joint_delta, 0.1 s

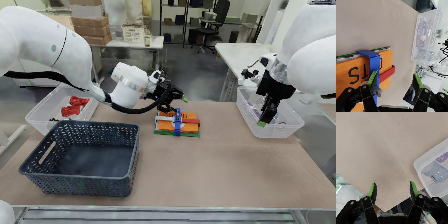R joints 22 -41 -4 -150 -12 116 -34, 357 -329 203, 15 -9 -98, 85 -50 17, 70. L joints 8 34 -46 -106 -60 152 24, 569 -74 84, 3 -86 -50, 2 -50 86, 70. Camera -82 23 555, 79 -4 -61, -1 -100 5

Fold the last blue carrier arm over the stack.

R500500500500500500500499 L529462495480496474487468
